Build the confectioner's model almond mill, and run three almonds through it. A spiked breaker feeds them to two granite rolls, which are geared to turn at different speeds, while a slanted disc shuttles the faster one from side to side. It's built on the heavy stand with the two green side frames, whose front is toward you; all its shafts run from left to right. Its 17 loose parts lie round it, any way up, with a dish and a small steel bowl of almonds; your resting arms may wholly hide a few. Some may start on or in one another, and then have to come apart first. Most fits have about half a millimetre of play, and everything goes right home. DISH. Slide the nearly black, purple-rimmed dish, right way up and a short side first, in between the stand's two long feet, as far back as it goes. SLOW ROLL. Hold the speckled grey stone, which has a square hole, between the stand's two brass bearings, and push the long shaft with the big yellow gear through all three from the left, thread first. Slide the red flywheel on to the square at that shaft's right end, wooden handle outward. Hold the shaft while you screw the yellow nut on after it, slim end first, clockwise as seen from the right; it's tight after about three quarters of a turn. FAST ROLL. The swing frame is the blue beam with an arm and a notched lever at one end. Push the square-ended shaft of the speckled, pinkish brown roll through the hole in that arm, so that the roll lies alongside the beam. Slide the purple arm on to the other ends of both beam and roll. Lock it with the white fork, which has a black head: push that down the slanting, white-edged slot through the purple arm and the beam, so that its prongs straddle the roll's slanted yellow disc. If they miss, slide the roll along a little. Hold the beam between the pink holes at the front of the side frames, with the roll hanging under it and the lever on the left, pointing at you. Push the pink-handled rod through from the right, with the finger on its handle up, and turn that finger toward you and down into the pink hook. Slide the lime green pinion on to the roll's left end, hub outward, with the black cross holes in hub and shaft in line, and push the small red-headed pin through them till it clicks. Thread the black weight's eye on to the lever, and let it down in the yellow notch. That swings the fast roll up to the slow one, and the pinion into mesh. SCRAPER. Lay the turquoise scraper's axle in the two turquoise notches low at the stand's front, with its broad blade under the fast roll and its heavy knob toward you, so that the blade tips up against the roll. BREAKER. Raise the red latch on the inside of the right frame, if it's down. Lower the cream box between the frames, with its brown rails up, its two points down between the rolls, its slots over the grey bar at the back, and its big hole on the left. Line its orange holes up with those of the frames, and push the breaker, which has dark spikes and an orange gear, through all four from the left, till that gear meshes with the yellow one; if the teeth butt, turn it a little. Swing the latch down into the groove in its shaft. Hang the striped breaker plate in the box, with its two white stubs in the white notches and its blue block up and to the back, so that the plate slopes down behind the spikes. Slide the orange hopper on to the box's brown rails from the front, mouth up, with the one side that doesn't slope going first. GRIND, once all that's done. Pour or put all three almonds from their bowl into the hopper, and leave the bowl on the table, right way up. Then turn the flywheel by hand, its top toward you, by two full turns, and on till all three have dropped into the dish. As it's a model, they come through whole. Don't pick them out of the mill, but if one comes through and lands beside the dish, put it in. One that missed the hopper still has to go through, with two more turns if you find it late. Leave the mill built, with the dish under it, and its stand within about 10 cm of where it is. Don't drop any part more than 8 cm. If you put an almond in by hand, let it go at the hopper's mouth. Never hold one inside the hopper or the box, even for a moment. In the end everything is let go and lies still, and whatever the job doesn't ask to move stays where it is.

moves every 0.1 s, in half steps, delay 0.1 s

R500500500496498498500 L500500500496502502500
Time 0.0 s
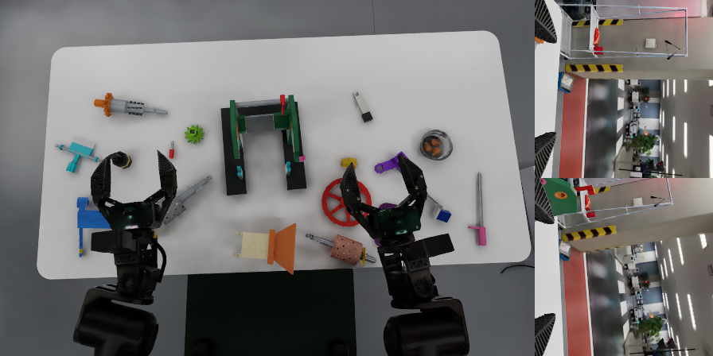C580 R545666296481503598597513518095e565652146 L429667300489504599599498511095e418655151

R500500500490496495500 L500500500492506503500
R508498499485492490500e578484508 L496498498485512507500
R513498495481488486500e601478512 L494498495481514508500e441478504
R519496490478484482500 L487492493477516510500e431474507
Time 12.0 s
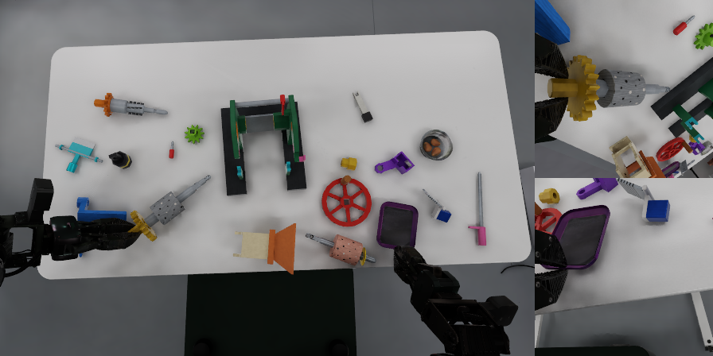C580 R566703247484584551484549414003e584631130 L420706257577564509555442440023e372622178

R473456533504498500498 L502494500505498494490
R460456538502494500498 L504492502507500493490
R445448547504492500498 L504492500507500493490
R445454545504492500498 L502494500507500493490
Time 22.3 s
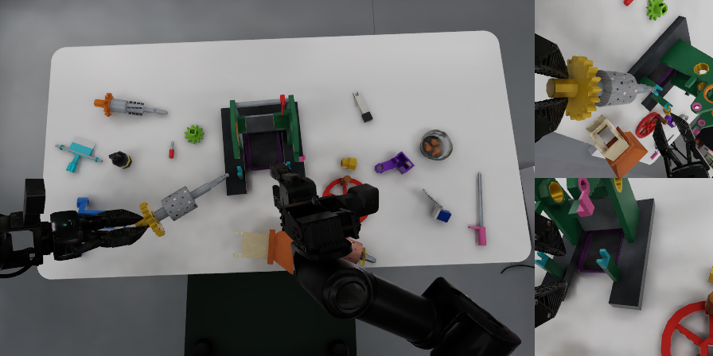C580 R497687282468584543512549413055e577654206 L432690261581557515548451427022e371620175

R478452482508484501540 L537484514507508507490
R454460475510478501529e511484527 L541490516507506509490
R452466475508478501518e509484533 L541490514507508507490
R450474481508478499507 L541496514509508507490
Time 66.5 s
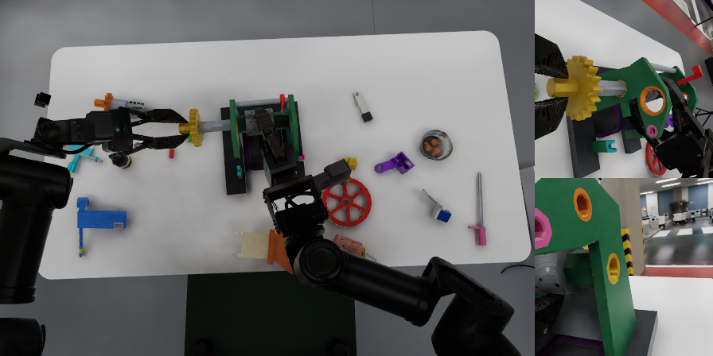C580 R489688320468533589502594466055e574652214 L453686312581556521508525403022e395639214

L514500499
L508500499
hold
hold
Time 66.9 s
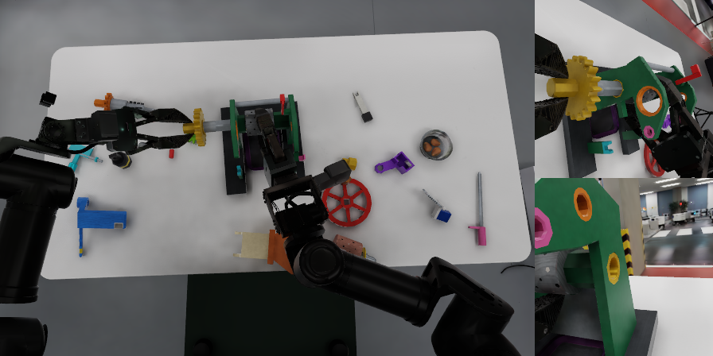C580 R489688320468533589502594466055e574652214 L454686312581556521508525403022e395639214

hold
L506500499
L510500499498498502490
L510500499492500501490
L508500501488500499490
L506500501498500500490
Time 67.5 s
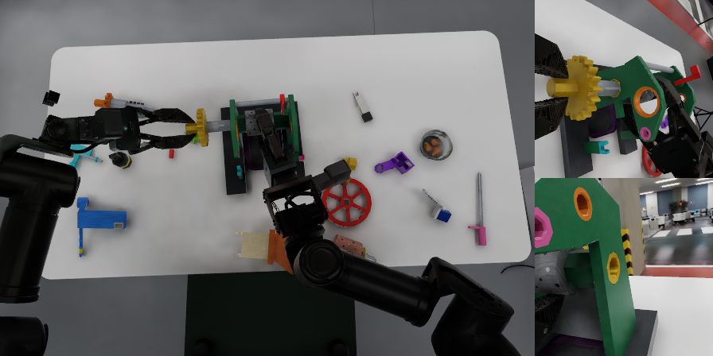C580 R489688320468533589502594466055e574652214 L456686312580556518508520402022e395640214

L506500501510500501490
L506500501516500502490
L500500500516500502490
L496500500502500500490
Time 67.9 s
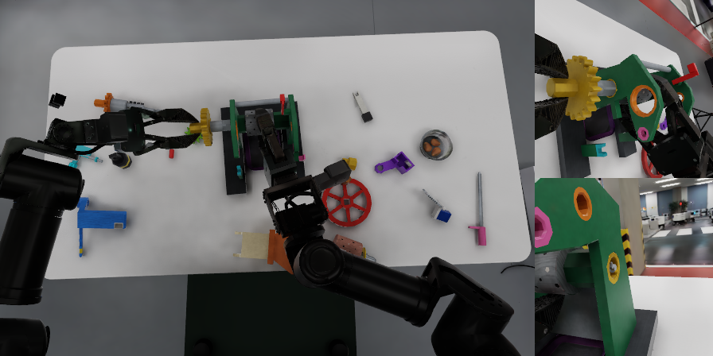C580 R489688320468533589502594466055e574652214 L458686312580555523508529405022e395640213

L496500500490500501490
L496500502492500501490
hold
hold
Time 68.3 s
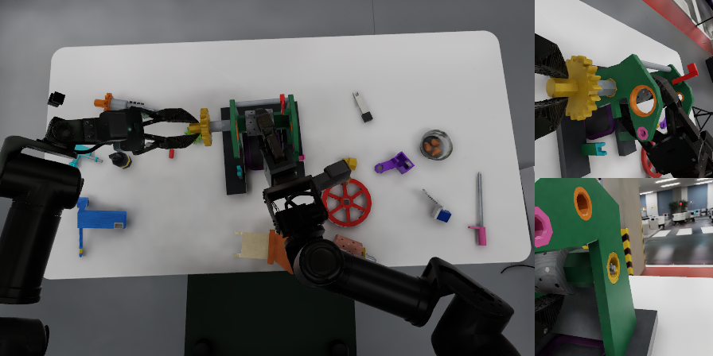C580 R489688320468533589502594466055e574652214 L457686312580556521508525403022e395640214

hold
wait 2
R500500498500498498520
R500500498500498498520
R498500498500498500516
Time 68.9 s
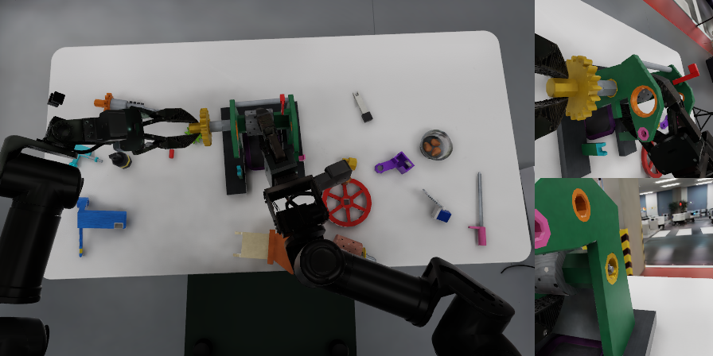C580 R490688320469533589503594467067e575652214 L457686312580556521508524403022e395640214

R492502497500498500507
R494498497
R496498498
hold
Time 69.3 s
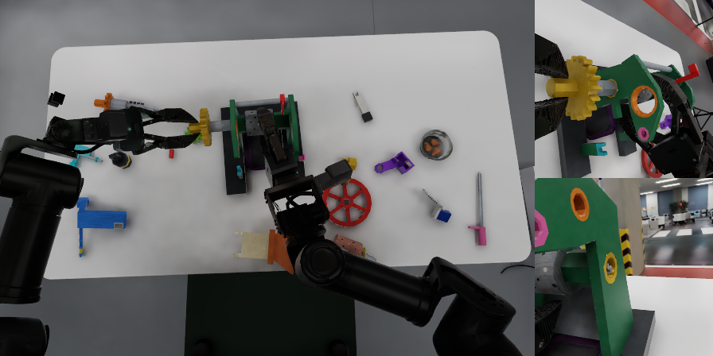C580 R490688320468533589503594467073e575652214 L457686312580556521508524403022e395640214

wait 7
R503498492
R506494482
R513490465
R519492452
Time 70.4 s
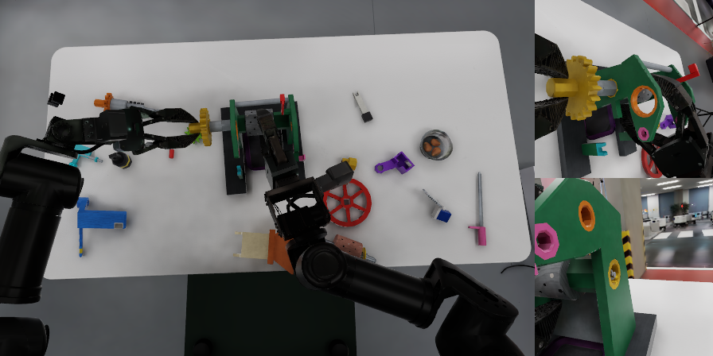C580 R491685317468531589503595468073e577651212 L457686312580556521508524403022e395640214

R520492442 L506500501
R520490438496498500500 L512500499
R520490444491490487500 L518500500
R521490452490484477500 L522500500
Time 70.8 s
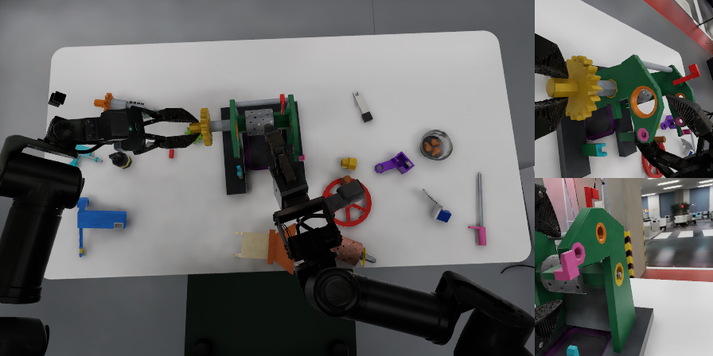C580 R495682305466537586511593464073e586648209 L459687312580556521508524403022e396640214

R526480462499484472500e552466507 L516500500
R530482461501484468500e550466503 L508498499
R535492455501484468491 L506498499
R538490458505484468491 L506498499
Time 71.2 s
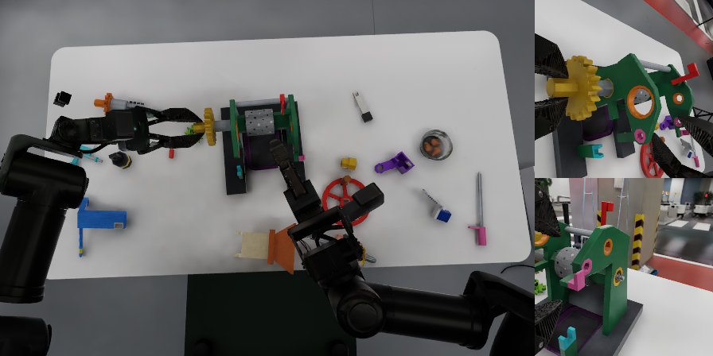C580 R502678297466543583536588469070e597641210 L460687312580556521508524403022e396640214

R543498454503484466493 L504498498
R547500452503484466500 L504498498
R551502453505484468500 L504500500
R553504451505484468500
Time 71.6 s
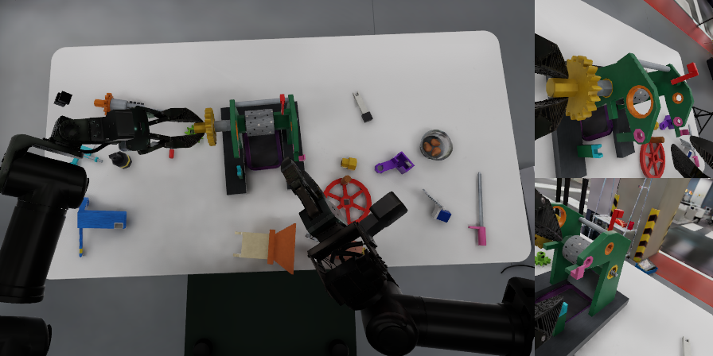C580 R511677287467548581559578478065e608631207 L460687312580556521508525403022e396640214

R555510449503484466500
R555512449503484468500
R555516451505484468500
R557520451503484466500
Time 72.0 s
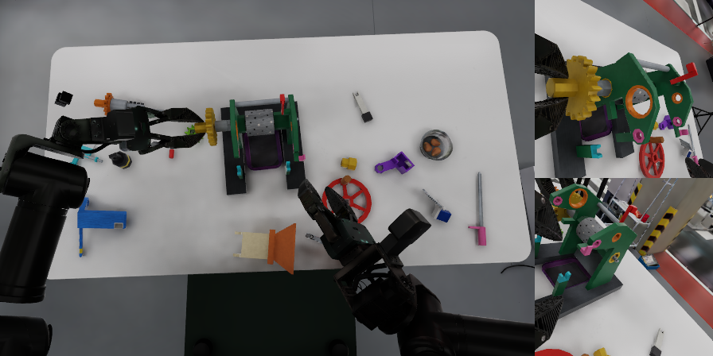C580 R522678277469552579578562490065e617620201 L460687312580556521508525403022e396640214

R557528453501486466500
R554528457503486468500e526458460
R552534459501486468500
R552538459501486466500
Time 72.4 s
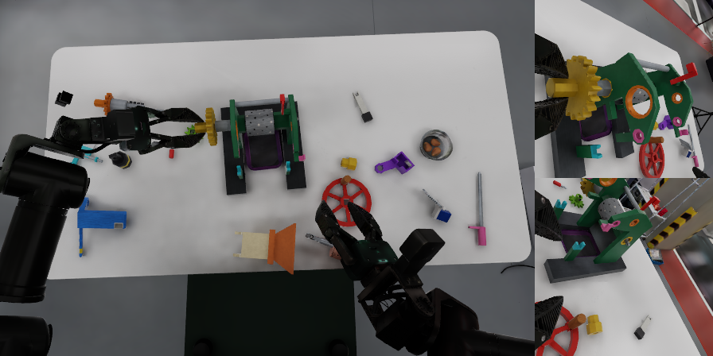C580 R532683269473556578591541502065e622612195 L460687312580556521508525403022e396640214

R546542466499486466500
R543550468497486466500
R538550480497488466500
R534552485495492467500
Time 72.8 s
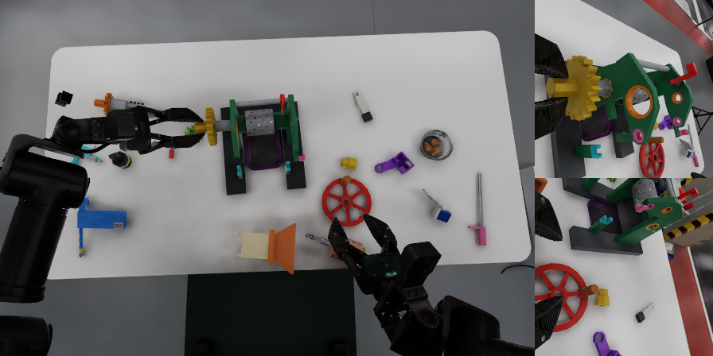C580 R540692264479563575597520510065e623609193 L460687313580556521508525403022e396640214

R515530495498496482500
R508528501495500485500
R508534503492502481500
R503528506494502483500
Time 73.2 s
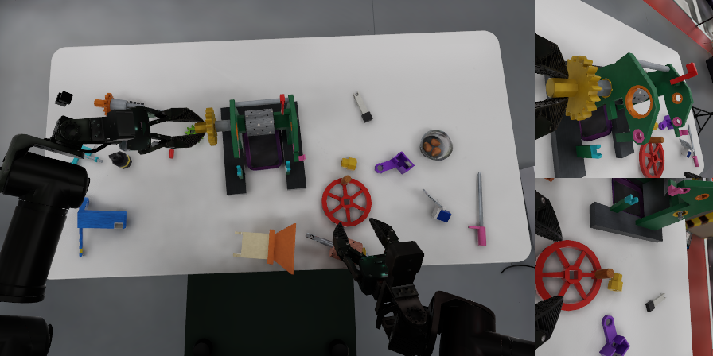C580 R543699263488568572599506511065e622611195 L460687313580556521508525403022e396640214

R501516508497502490500
R501514508
R501514510
R501516508498502498500
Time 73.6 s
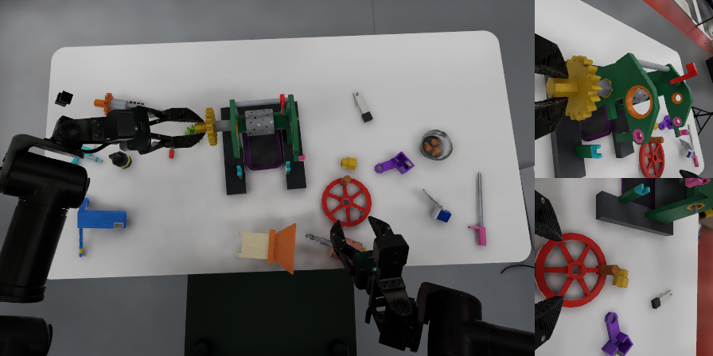C580 R543703265492570571600501510065e620615198 L460687313580556521508525403022e396640214

R501514508
R499512508
R501514508498502498500
R501510506
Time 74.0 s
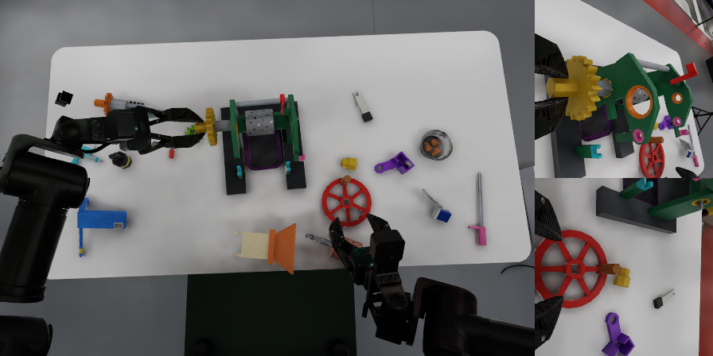C580 R543705266494571570600500509065e619616199 L460687313580556521508525403022e396640214

R500504504
hold
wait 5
R499514510 L512498501
R498524520 L520498502
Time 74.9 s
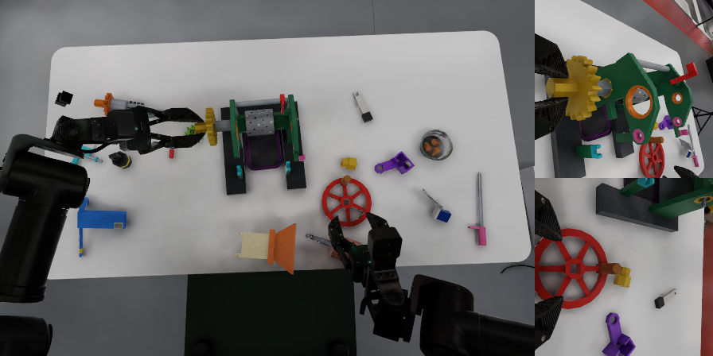C580 R543706267494571570600499509065e619618200 L460687313580556521508524403022e396640214

R498518518 L520498500
R500512518 L514498499
R498512516 L512498501
R498510516 L512498501
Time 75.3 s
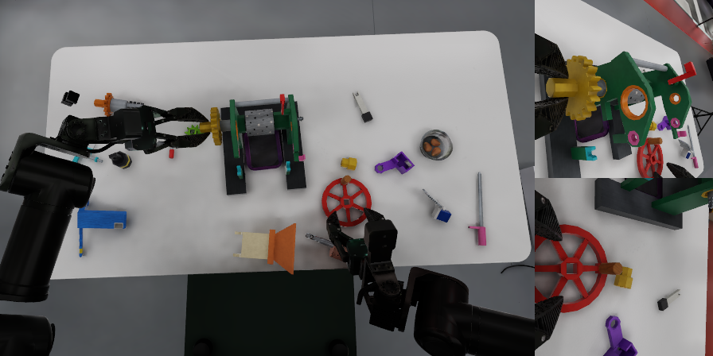C580 R543710270494571570600499509065e617620202 L463687313580556521508524403022e397641215

R499510514 L510498501
R499508512 L510498501
R499508512 L506498501
R499508512 L506498499
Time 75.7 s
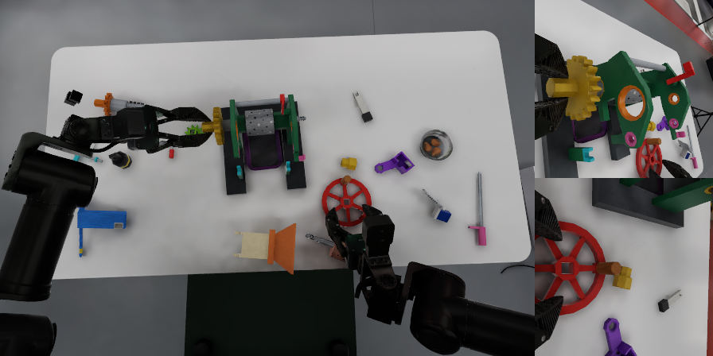C580 R542712272494571570600499509065e616621203 L464687313580556521508524403022e397641215

R499506512 L504498500
R499502506502500500460
R498498504502500500460
R498500500500500502461
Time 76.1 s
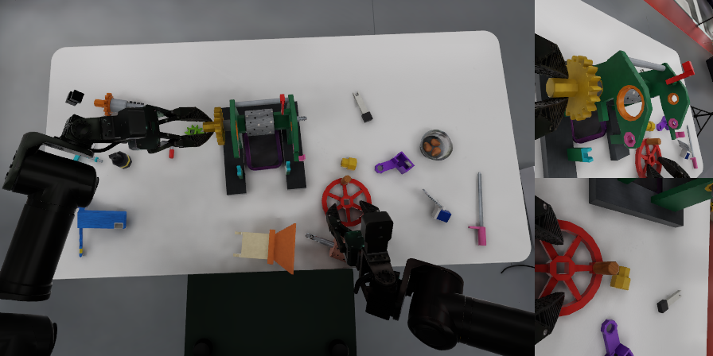C580 R542713274494570571600499508037e616622203 L465687313580556521508524403022e398641215

R500500498500500500479
R502500498500500500488
R500500498500500500488
R500502498500500500488
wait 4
L510500501
L516500502
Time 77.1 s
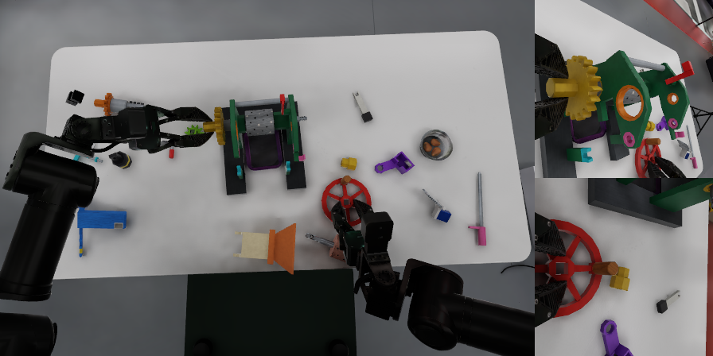C580 R542713274494570571600500508030e615622203 L466687313580556521508524403022e398641215

L518500502
L514500501498500500490
L510500501
L510500501
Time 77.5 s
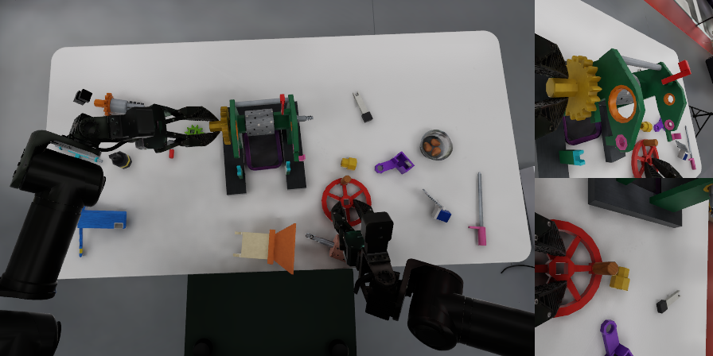C580 R542713274494570571600500508030e615622203 L469687313580556520508524403022e399642216

L512500501
L512500501
L506500501
L504498500
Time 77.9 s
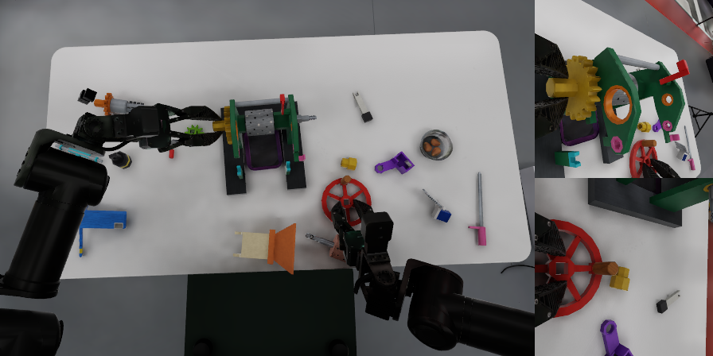C580 R542713274494570571600500508030e615622203 L470687313580556520508524403022e400642216

L504498500
hold
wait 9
R500478500 L502500500
R500458500
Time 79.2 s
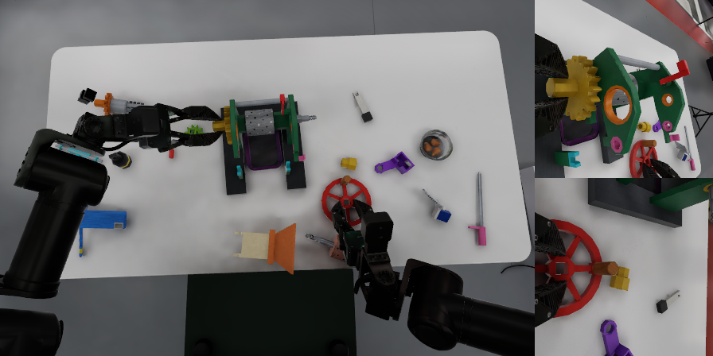C580 R542713273494571570600499508030e616621203 L470687313580556520508523403022e400642216

R499442510497504514490
R498438516493508525490
R501442526493510529490
R499450530493510531490
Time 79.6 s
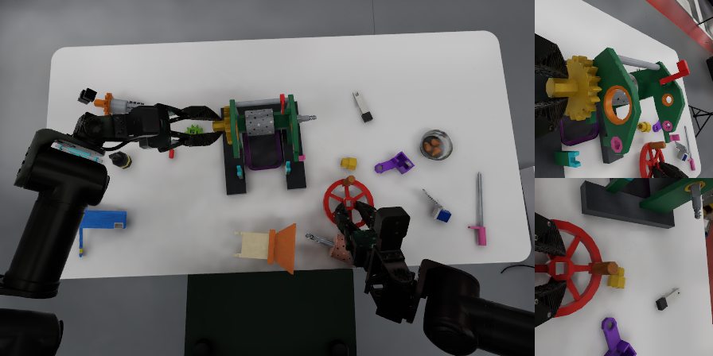C580 R542704273486575565599515503030e620614201 L470687313580556520508523403022e400642216

R500456542495510534490
R499462546493510533490
R503464555493512531490
R502464560493512531490
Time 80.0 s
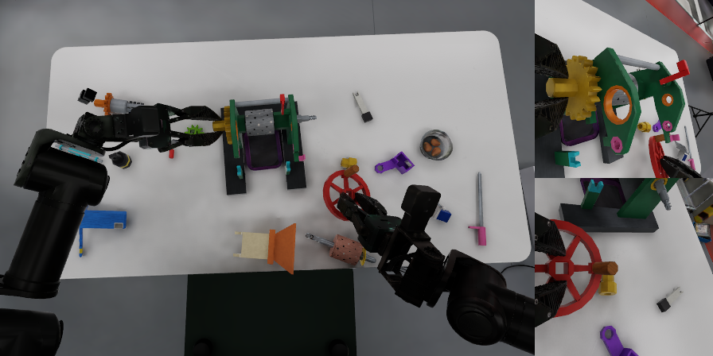C580 R540698280470575559590542492030e622608200 L470687313580556520508523403022e400642216

R502468564493510531490
R503468569493510529490
R503470571493512529490
R497470572493512531490
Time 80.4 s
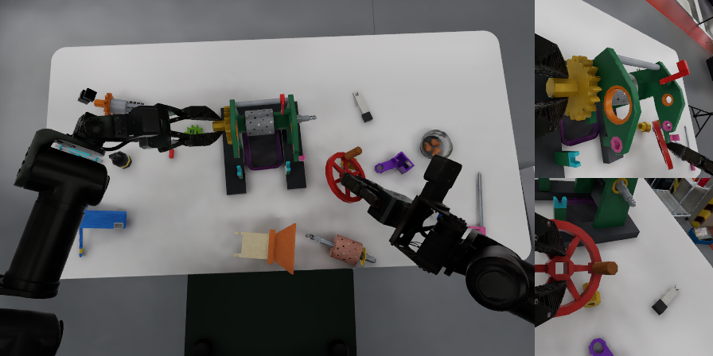C580 R540695289459572555579559482030e622606202 L470687313580556520508523403022e400642216

R497472572493510531490
R497472574493510531490
R497472572493512531490
R495474568493510533490e484528523
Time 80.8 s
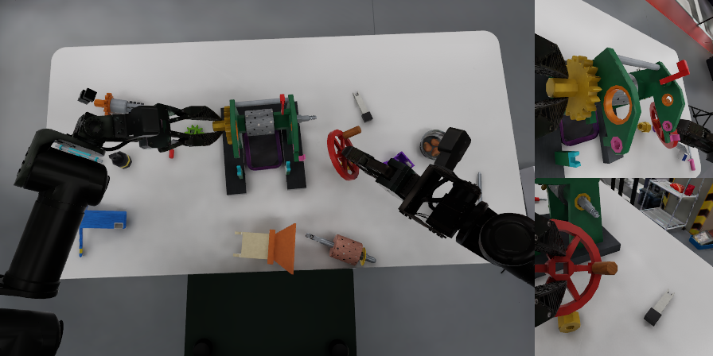C580 R538691303444564553558576469030e619610207 L470687313580556520508523403022e400642216

R494476564493510533490e482532522
R496480560491512531490
R491484551489512531490
R487482549491512533490
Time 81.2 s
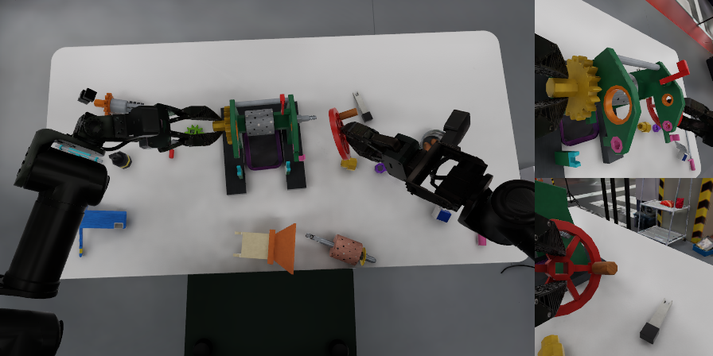C580 R535689313434554552535584458030e615615212 L470687313580556520508523403022e400642216

R482482540491510533490
R481486532491510529490
R488488521496506518490
R487492511497504514490
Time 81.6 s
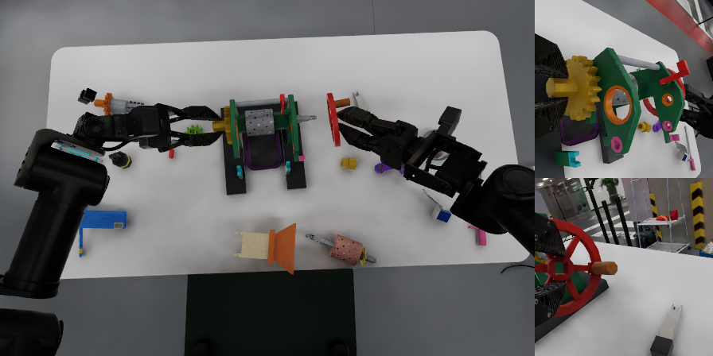C580 R532688317428546553519586452030e612619215 L470687313580556520508523403022e400642216

R485490509497504514490
R483492506497504514490e488524495
R489492507499504510490e491522493
R489492505499504508490
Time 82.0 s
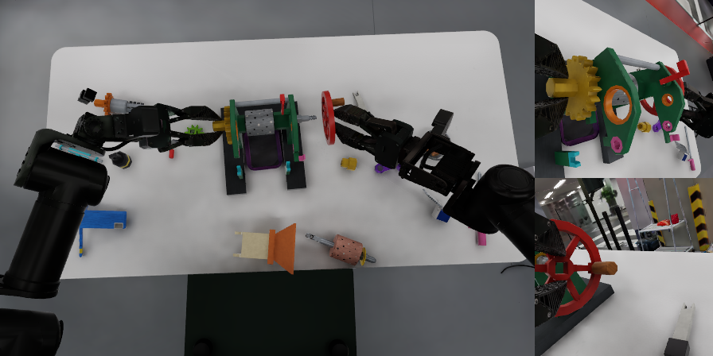C580 R529687318426541554509585448030e610623215 L470687313580556520508523403022e400642216

R487490505499502508490
R483490504499502510490
R489492505499502506490
R496492504
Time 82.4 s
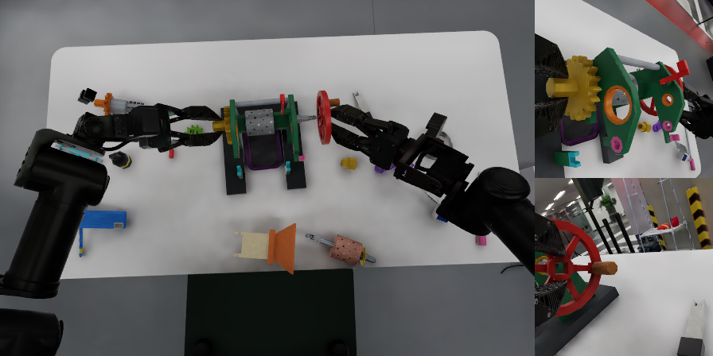C580 R527687318425538554505585447030e609625215 L470687313580556520508523403022e400642216

R500490504e499508494
R500490504e499508494
R500490504
R500492504
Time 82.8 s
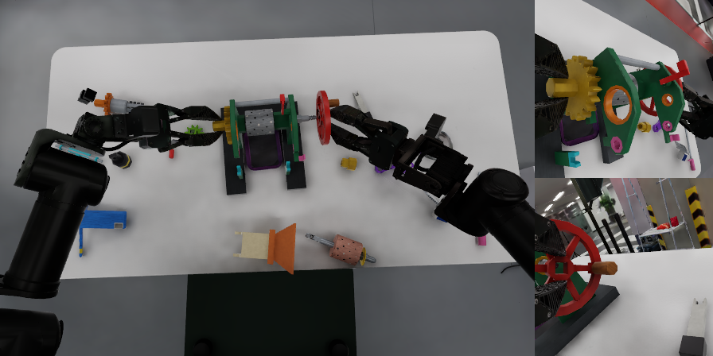C580 R527687318425538554505585447030e608626214 L470687313580556520508523403022e400642216

R500492504
R500494502
R500496502
hold
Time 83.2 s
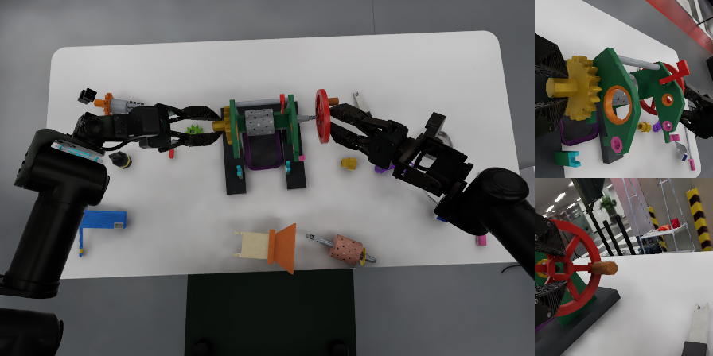C580 R527686318425537554504585448030e608626214 L470687313580556520508523403022e400642216

hold
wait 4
R492502499
R482502498
R472500495
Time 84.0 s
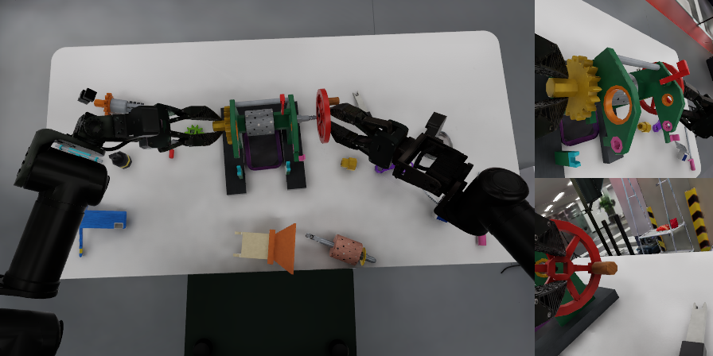C580 R525686318425538555505585448030e608626214 L470687313580556520508523403022e400642216

R475498493
R478500494
R482502496e491518491
R486500497504500500490e491522489
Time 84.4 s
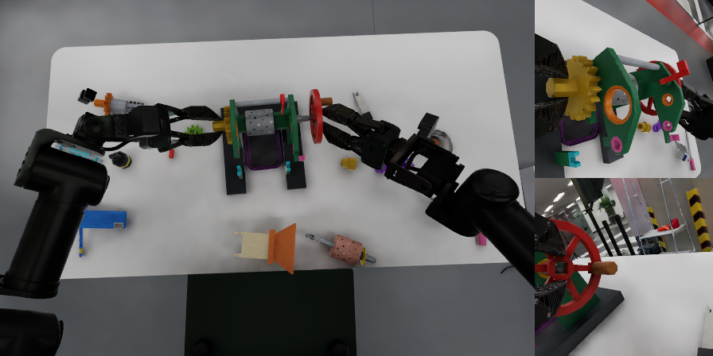C580 R522687318425538555505585448030e607628214 L470687313580556520508523403022e400642216

R490496499508500503490
R492498499502500500490
R490498499494500499490
R490496499492500501490
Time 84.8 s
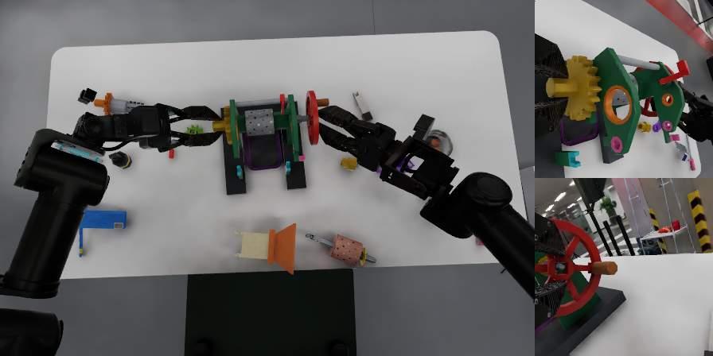C580 R521687318426538555505585447030e606630213 L470687313580556520508523403022e400642216

R490496497492500501490
R492498499498498500490e493514493
R492496499506498501490e491518491
R494498499
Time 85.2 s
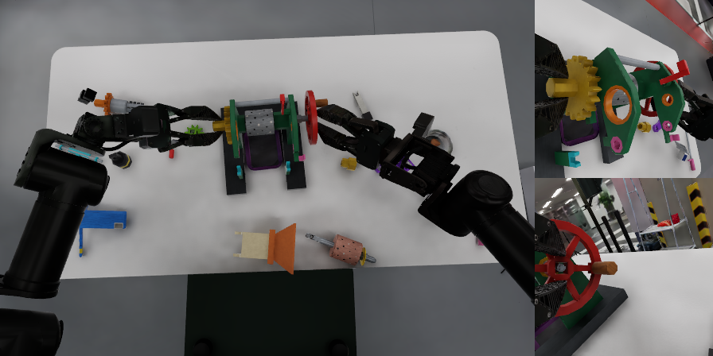C580 R520686318425539554505585447030e606630213 L470687313580556520508523403022e400642216

hold
hold
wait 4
R492498499
R486498499
